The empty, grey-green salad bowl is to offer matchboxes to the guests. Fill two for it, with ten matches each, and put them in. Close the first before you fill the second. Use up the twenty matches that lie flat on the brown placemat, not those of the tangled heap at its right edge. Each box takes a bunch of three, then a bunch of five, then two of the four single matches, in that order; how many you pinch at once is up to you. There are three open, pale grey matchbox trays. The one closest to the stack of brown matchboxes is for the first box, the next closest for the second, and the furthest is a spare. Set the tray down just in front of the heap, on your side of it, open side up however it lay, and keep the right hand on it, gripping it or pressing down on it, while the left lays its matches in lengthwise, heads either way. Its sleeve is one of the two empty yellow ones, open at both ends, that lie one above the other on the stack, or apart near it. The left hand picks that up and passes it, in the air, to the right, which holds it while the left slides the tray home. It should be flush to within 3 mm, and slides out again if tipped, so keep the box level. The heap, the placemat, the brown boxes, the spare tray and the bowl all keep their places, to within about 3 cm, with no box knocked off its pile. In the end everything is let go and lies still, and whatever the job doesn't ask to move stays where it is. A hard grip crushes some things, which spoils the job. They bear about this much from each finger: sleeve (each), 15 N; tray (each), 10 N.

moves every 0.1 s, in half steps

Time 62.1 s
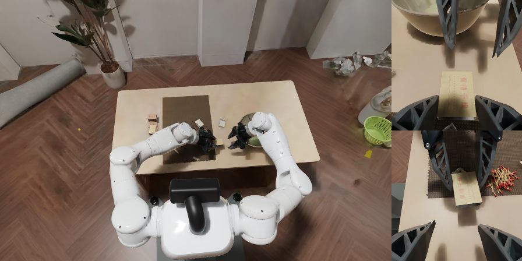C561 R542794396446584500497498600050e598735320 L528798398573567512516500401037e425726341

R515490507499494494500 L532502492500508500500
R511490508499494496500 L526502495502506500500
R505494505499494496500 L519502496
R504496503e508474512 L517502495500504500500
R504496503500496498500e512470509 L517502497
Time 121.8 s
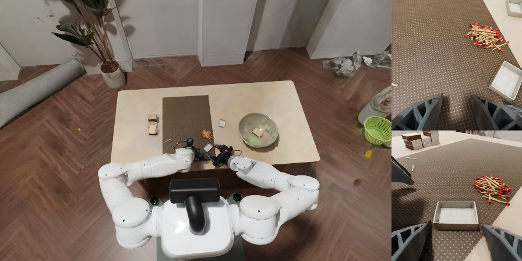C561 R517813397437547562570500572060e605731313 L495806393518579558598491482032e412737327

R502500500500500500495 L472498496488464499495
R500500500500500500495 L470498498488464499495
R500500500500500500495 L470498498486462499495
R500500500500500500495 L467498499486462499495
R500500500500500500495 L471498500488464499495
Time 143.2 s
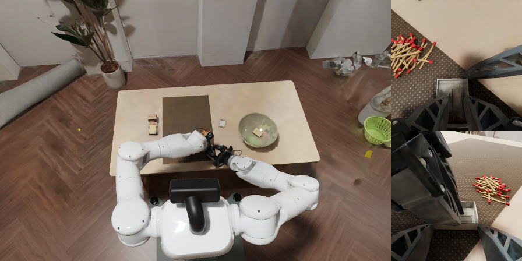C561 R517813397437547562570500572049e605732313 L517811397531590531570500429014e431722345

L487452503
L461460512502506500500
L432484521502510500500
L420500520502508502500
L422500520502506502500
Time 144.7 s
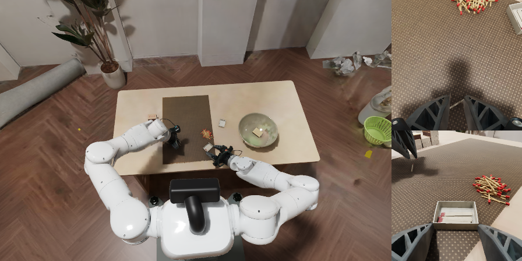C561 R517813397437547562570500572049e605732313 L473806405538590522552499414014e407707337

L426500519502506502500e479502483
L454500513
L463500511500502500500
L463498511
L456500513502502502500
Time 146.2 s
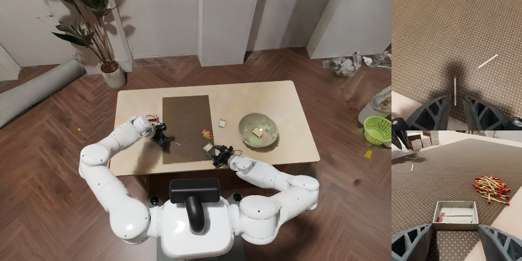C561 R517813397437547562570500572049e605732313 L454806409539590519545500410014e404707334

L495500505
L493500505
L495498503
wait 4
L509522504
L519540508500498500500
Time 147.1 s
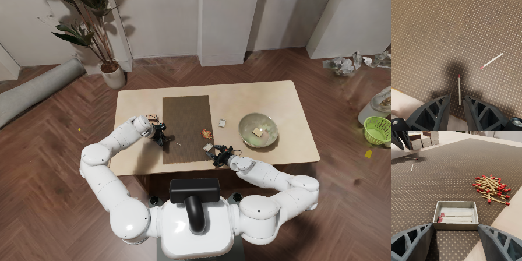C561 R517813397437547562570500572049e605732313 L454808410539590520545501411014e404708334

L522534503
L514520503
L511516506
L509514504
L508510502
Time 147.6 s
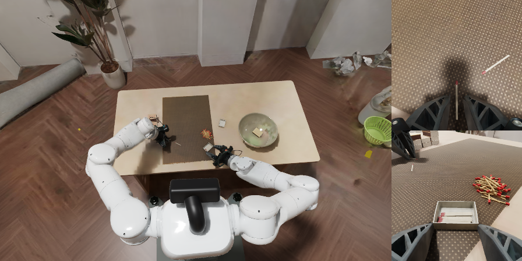C561 R517813397437547562570500572049e605732313 L456813411539590520545500411014e408711336

L505504503
L506504501
L504504499500500500495
L504504499500500500495
L504502499500500500494
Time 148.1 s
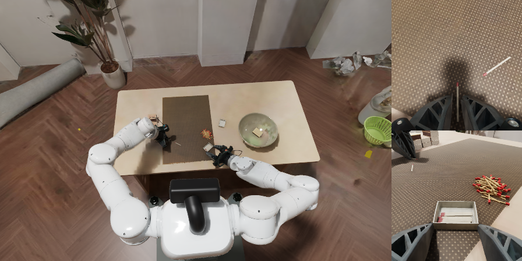C561 R517813397437547562570500572049e605732313 L457813411539590520545500411010e408711336

L502502498500500500495
L502502498500500500495
hold
hold
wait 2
L504476493500500500505
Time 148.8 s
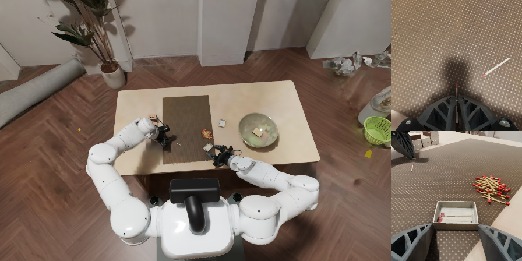C561 R517813397437547562570500572049e605732313 L457813411539590520545500411001e408711336

L508448483
L506456491
L504478503
L500496500
L500496500
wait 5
L530498494500494500508
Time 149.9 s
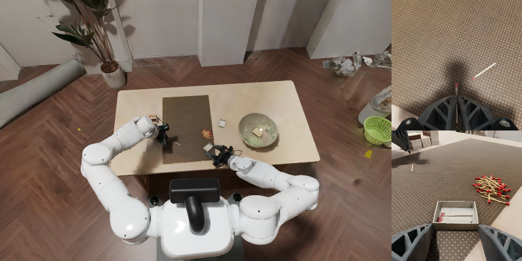C561 R517813397437547562570500572049e605732313 L458807409538590521546501411001e405708335

L559498490500490500500
L577498485498492498500
L577500483498492498500
L577498483500492500500
L577498483500494500500
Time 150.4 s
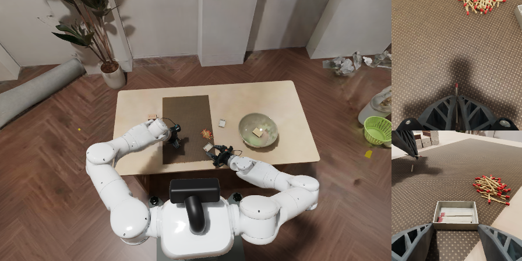C561 R517813397437547562570500572049e605732313 L473806407536590524554500416001e408709336

L577498483500492498500e521530508
L577500483500490498500e523536507
L578502480498492498500
L579500482498492498500
L577498483500492500500
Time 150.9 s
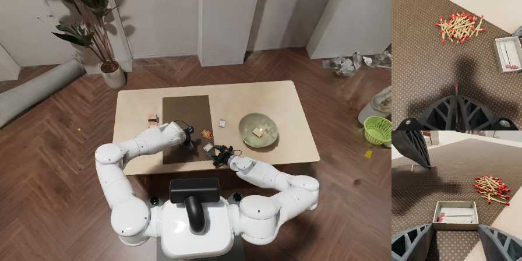C561 R517813397437547562570500572049e605732313 L493806403534590528563500422001e415717339

L577498483500492500500
L577500481500492498500
L573500483500492498500
L565500483498494500500
L549500490498494500500e536500514
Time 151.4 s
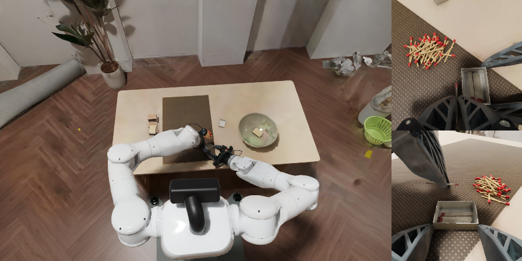C561 R517813397437547562570500572049e605732313 L508805400532590530568500426001e424722342

L534508495e530498512
L525514499502498500500
L523516497502496500500
L519516496
L515512495
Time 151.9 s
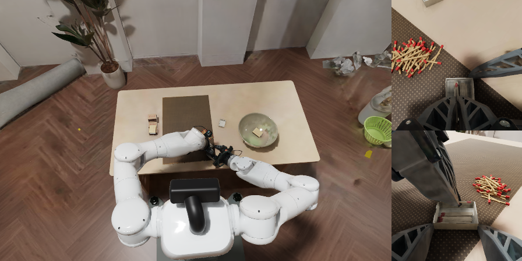C561 R517813397437547562570500572049e605732313 L515808399531590531570500429001e429723344

L508512500
L504516501e509494504
L502518500e509494506
L500516502
L500510502
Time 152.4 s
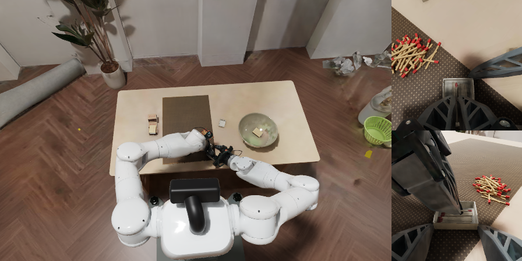C561 R517813397437547562570500572049e605732313 L515811399531590531570500429001e431723344

L502504500
hold
hold
hold
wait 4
L500500500500500500514
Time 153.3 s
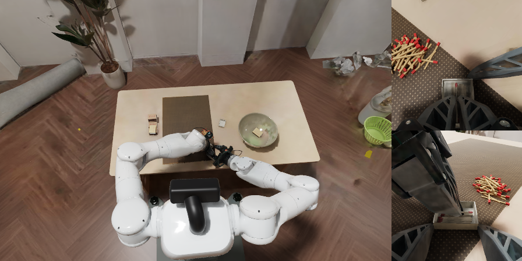C561 R517813397437547562570500572049e605732313 L516811399531590531570500429003e432723344

L500500500500500500510
L500500500500500500505
hold
hold
hold
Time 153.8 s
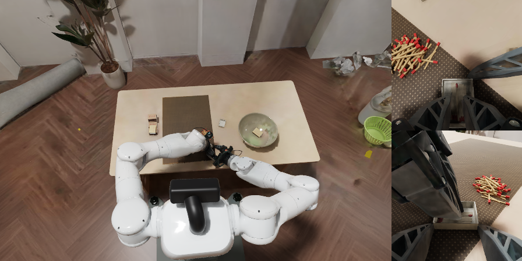C561 R517813397437547562570500572049e605732313 L516811399531590531570500429011e431723344

L494478501500504500500
L487454501500510500500
L467460510502522500500
L452482514504534501500
L438498512504536503500
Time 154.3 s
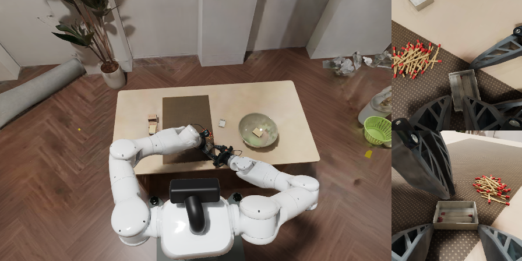C561 R517813397437547562570500572049e605732313 L510806399537589525554500416011e426716344

L439498516504534501500
L441498516504534501500
L439498516504536503500
L439498516504536503500
L439498518505534503500
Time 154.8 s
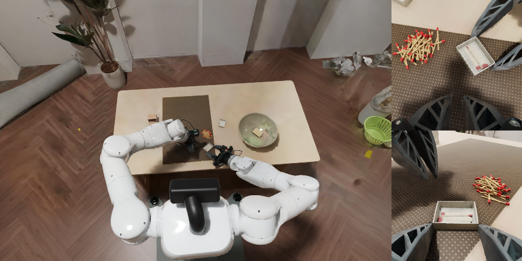C561 R517813397437547562570500572049e605732313 L497806401544589513523503403011e421708344

L439498516504534503500
L440498514504536503500
L441498516504536501500
L444500515504536501500
L444500515504536503500
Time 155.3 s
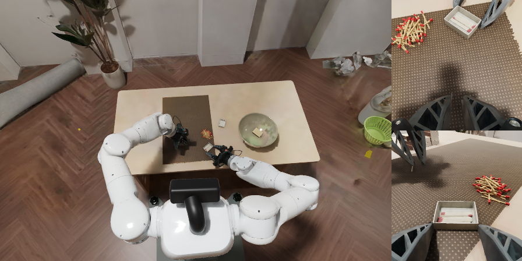C561 R517813397437547562570500572049e605732313 L484806403546589500488506401011e421706345

L446500513504536503500
L450500512504532501500e508518502
L457502509502526500500e508520500
L470500508500520500500
L484500507502510500500
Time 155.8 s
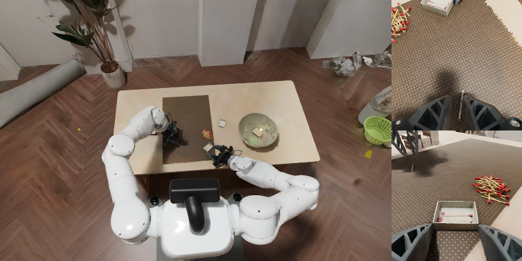C561 R517813397437547562570500572049e605732313 L473806405544589490464508407011e424709345

L487500503502508500500
L484500501500512500500
L481502504500512500500
L485502503500510500500
L485502503500510500500
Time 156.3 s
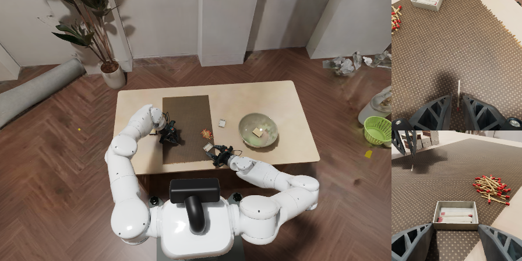C561 R517813397437547562570500572049e605732313 L470806406543589487456508411011e426710346

L485500503502510500500
L489500504502508500500
L494500501
hold
hold
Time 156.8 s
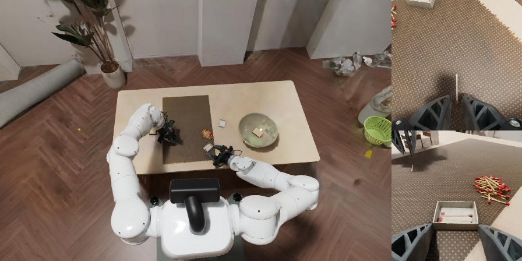C561 R517813397437547562570500572049e605732313 L468806407542589485451509413011e428712346

hold
L511524494
L522542492
L520536490
L511522494
L506518499
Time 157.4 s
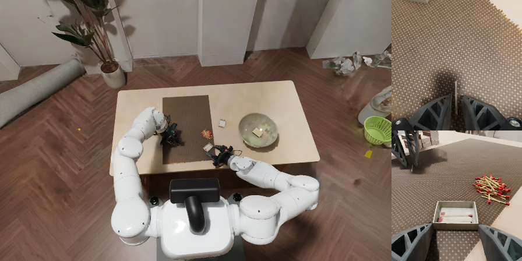C561 R517813397437547562570500572049e605732313 L471812405542589485451509413011e430715346

L506514499
L504510499
L502506498
L502506498
L502506498500500500495
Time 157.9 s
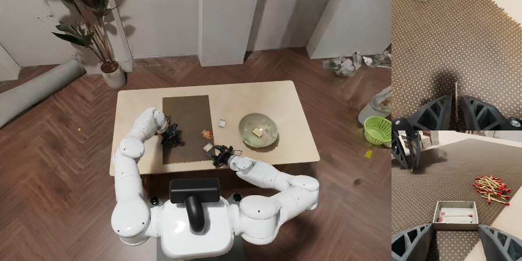C561 R517813397437547562570500572049e605732313 L471813405542589485450509414010e432716346

L502506498500500500495
L504506499500498500495
L504506501500498500495
L504502499e504506499
L504502501
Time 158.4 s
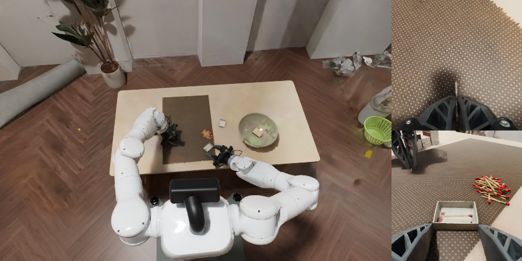C561 R517813397437547562570500572049e605732313 L471813405542590485450509414001e431716346

L504502499
hold
L507474508500500500505
L511446515
L509454516
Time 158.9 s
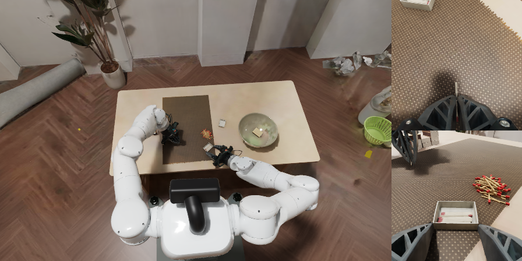C561 R517813397437547562570500572049e605732313 L473808406542590485450509414001e431714347

L502480509
hold
hold
hold
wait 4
L519500498498484500508
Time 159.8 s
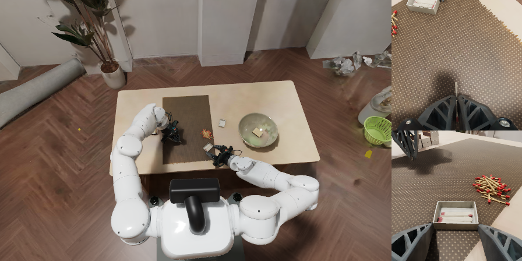C561 R517813397437547562570500572049e605732313 L473807407542590486452508412001e430712347

L536498493498468500500
L548496487498464498500
L548494487496466497500
L548494487496466499500
L548496487498466500500
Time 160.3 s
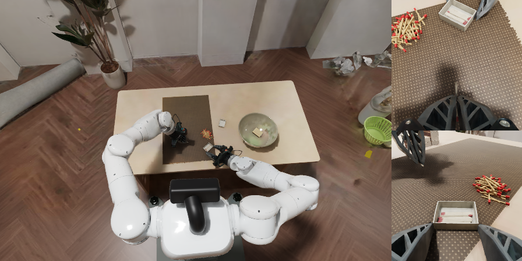C561 R517813397437547562570500572049e605732313 L484807405545589499484506401001e423708345

L548496487498466498500
L548496487496466497500
L548496486496464499500
L550498484496466499500e489524492
L550498484496466497500e492532490
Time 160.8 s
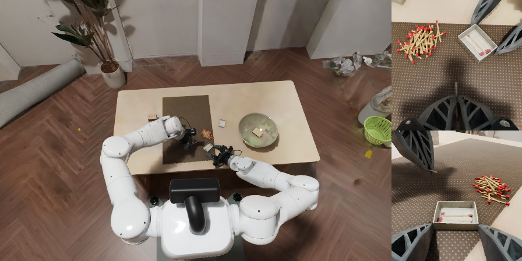C561 R517813397437547562570500572049e605732313 L495806403543590512518504402001e421710344

L550500486496464497500
L548500484496466497500
L553498482496466497500
L555500483496466497500
L557500481496466497500
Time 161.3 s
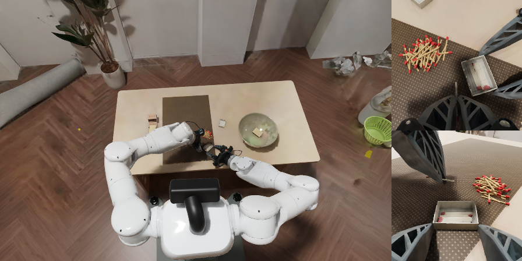C561 R517813397437547562570500572049e605732313 L505805401538589523547503412001e421718342

L555500481496466497500
L553500480496468497500
L536500485496480497500
L527510487496488497500e521500508
L517518495498488500500e520492510
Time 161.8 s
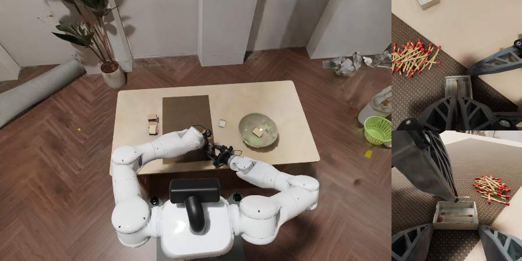C561 R517813397437547562570500572049e605732313 L514806398534590529567499426001e427726341

L515518499502490502500
L512514501502492500500
L509516496
L504514499e509492506
L502516500e509488508
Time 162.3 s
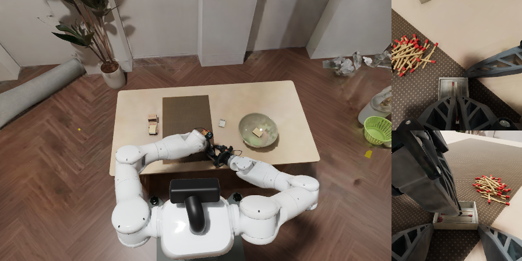C561 R517813397437547562570500572049e605732313 L516810397531590531571500429001e430727342

L502514502
L502510500
L504504501
L504502499
L504502499
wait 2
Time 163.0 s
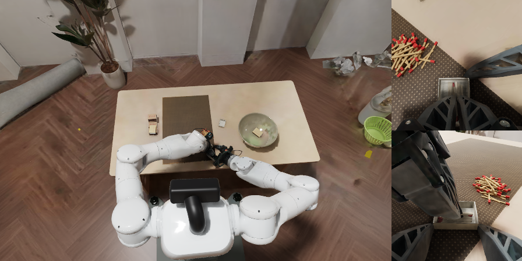C561 R517813397437547562570500572049e605732313 L516811398531590531571500429001e431726343

hold
hold
hold
L500500500500500500514
L500500500500500500510
L500500500500500500505
